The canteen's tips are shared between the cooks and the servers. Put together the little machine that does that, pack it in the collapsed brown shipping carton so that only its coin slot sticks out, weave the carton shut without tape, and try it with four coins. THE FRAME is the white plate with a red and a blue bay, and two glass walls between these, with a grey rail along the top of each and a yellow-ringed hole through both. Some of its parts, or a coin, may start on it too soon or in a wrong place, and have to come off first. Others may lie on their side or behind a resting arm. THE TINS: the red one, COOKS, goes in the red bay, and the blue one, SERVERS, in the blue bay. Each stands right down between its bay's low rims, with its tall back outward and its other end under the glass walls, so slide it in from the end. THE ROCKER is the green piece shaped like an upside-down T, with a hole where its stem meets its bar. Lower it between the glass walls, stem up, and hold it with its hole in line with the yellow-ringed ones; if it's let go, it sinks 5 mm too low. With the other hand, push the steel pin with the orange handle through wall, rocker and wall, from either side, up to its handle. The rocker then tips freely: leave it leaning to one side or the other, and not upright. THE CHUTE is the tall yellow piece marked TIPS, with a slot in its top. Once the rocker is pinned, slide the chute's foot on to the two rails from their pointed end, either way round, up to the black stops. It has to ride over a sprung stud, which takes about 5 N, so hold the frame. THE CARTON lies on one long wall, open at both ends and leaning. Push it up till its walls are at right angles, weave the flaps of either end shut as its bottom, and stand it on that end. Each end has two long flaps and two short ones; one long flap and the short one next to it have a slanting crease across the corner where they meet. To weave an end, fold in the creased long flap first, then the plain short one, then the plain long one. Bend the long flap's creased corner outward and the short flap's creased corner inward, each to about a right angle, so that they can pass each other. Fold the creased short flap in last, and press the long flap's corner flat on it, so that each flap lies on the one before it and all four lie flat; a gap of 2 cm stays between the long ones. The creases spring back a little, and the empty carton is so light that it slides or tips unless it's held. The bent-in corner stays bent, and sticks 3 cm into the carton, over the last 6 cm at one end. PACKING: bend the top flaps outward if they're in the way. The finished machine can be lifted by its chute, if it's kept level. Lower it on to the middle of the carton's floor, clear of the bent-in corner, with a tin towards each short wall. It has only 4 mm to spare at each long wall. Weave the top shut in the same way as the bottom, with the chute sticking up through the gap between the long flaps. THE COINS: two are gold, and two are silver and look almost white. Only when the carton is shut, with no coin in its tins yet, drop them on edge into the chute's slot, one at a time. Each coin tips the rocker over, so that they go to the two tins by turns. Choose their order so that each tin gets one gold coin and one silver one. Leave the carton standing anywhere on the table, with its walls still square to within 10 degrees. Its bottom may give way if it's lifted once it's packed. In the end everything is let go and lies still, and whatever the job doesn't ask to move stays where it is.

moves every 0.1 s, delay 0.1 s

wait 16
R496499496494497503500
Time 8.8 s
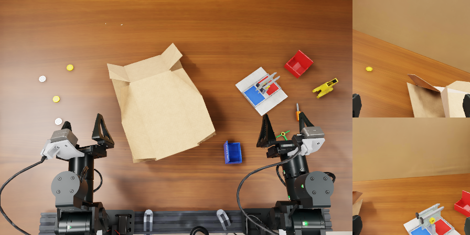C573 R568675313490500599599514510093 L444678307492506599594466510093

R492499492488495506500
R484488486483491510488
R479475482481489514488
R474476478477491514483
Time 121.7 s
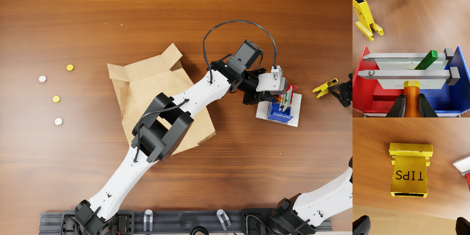C573 R621701345470582549415500448078 L578710336584549479475502403014

R508519496495502499500
R508519496495502499500
R508519496496502500500
R508519496496502500500
R507516496496502500500
R507513496497502499500
R507512497497502499500
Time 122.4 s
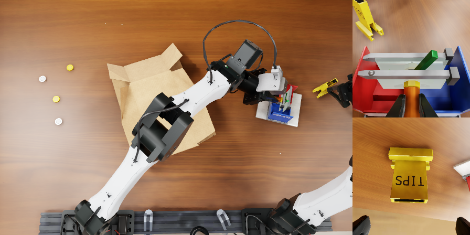C573 R621702345471583548415500448078 L578710336584549479475502403014

R507512496497502500500
R507512496497501500500
R506512497497501500500
R506512497497501500500
R507511497497501499500
R507511497497501499500
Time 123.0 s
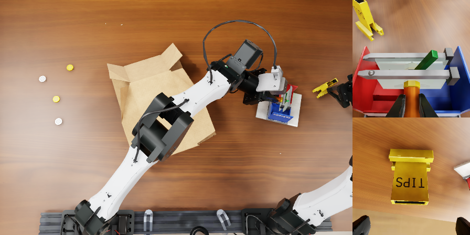C573 R622703345471583548415500448078 L578710336584550479475502403014

R507511497497501499500
R506511497
R506510497
R506508497
R505506498
R505506498
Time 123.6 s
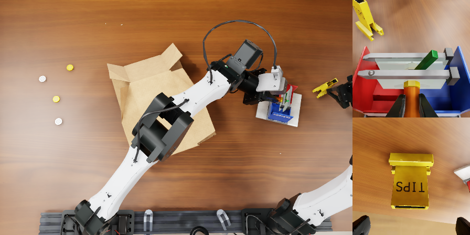C573 R622704345471584547414499448078 L578710336584550479475502403014

R505506498
R505506498
R505506498
R504505498
R503503499
R502501500
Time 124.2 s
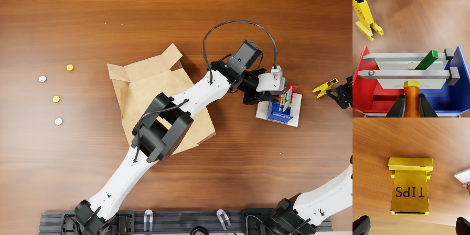C573 R622705345471584545414498448078 L578710336584550479475502403014

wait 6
R499508504
R497515508
R494520507
R492517502498500503500
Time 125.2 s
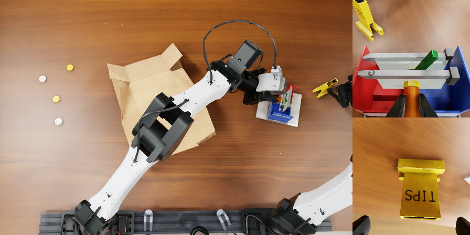C573 R624708347473584547414502449078 L578710336584550479475502403014

R490514502498499503495
R492511503499499502495
R491511503499499502495
R490512502
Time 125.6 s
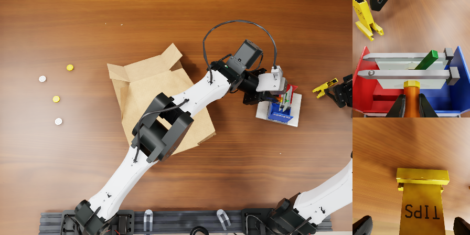C573 R624711348473584547415501448074 L578710336584550479475502403014

R490511502498500502500
R491511502498500502500
R491511502498500502500
R492509501498500502500
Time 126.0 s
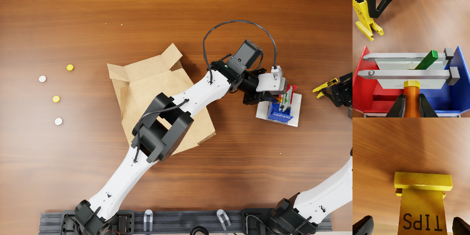C573 R622714349472584547415502447072 L578710336584550479475502403014

R492507499498501503500
R493504499
R494503499
R494503499
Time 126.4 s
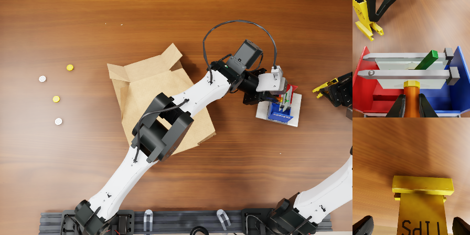C573 R622715350472584546415501447072 L578710336584550479475502403014

R494503499
R494503499
R494503499
R494503499
R495502499
R497501499
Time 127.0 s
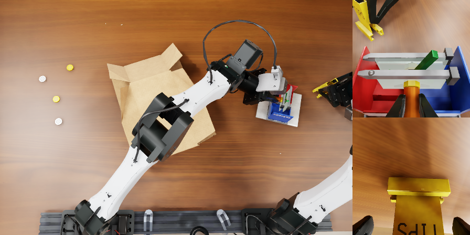C573 R621716350471584546415499448072 L578710336584550479475502403014

hold
hold
hold
R499499501500499500460
R499499501500499500460
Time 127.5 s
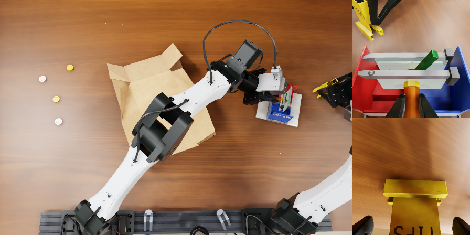C573 R621716349471584545415499448072 L578710336584550479475502403014

R499499501501499500460
R500499501501499500461
R500499501500499500461
R499499501500499500461
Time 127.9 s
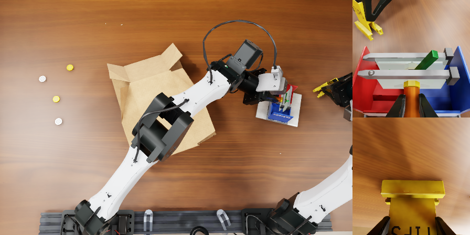C573 R621716349471584545415498448040 L578710336584550479475502403014

R503469506504499497490
R507440510507499495490
R506428513508498494490
R507422516511497492490
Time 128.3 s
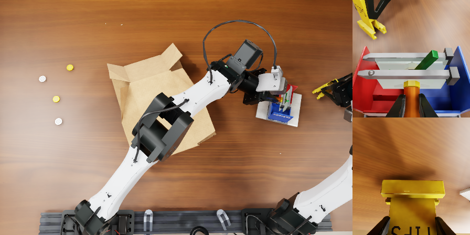C573 R620713348469585542415494448040 L578710336584550479475502403014

R494442516508491493490
R483465516504486496490
R467473520503476496490
R458475524504469496490
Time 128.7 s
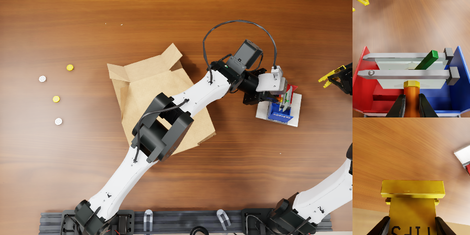C573 R616699351467585541419497441040 L578710336584550479475502403014

R450478526505463496490
R445479525505459498490
R450481523506462499490
R456483523508465500490
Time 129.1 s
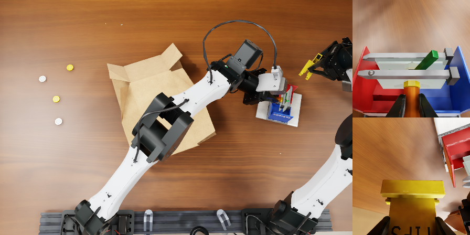C573 R600695356456586525442493419040 L578710336584550479475502403014

R469487516509473500490
R477491511509478500490
R490499498508486500490
R498507490507491500490
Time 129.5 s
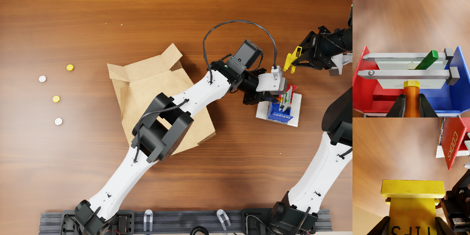C573 R587693360449585511469494405040 L578710336584550479475502403014

R500505489505495501490
R500489493505497500490
R502476500508498499490
R503474502509498499490
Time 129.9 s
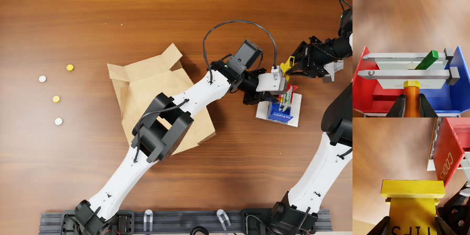C573 R584701357447585506476491403040 L578710336584550479475502403014

R503476502508499499490
R502477502507499500490
R502477501507499500490
R503477503508499499490
R503477503508499499490
R503477502507499500490
R503477502507499500490
R503477503508500499490
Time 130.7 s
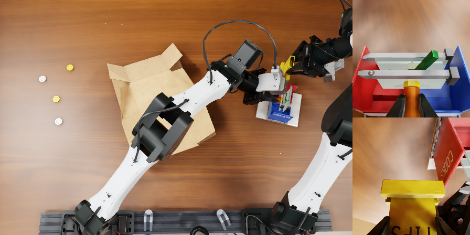C573 R584701357447585506477493403040 L578710336584550479475502403014

R503477503508500499490
R503477502507500500490
R502478502507500500490
R500500500500500500490
hold
hold
R502499500
R502499500
R500500500
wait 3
R500498501
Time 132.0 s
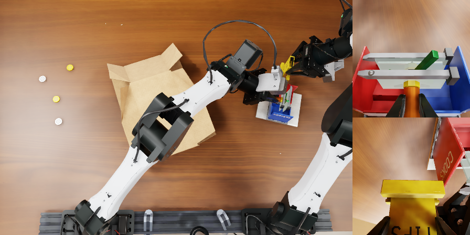C573 R584701357447585506477492403040 L578710336584550479475502403014

hold
R500498500
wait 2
R500498501
R500497501
R500497501
R500497501
R500497501
R500498501
R500497501
R503486501504500500490
R506475502508500500490
R507465503508500499490
R508455505508499499490
R508458507509499499490
R507472508509499499490
R503490503505499500490
